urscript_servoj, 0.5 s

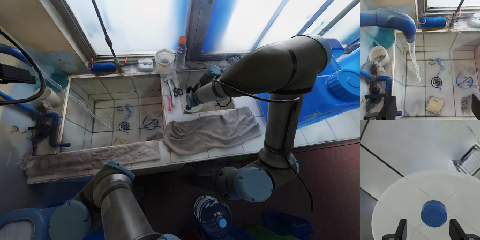R joints -76 -132 -114 -21 104 67, 555 -241 179, 0 22 -97, -80 -59 -13, 55. L joints -46 -53 -111 -85 72 41, 372 358 724, 48 0 -88, -2 -100 -1, 88. Camera 73 -1 1060, 36 -14 -92, -17 -98 8
servoj([-1.3327, -2.2963, -1.9977, -0.3596, 1.8191, 1.1700]) # right
rq_move(94) # right
servoj([-0.8069, -0.9216, -1.9338, -1.4862, 1.2587, 0.7158]) # left
rq_move(0) # left

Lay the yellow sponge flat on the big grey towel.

servoj([-1.3813, -1.9973, -1.8693, -0.7999, 1.7434, 1.1725]) # right
rq_move(96) # right
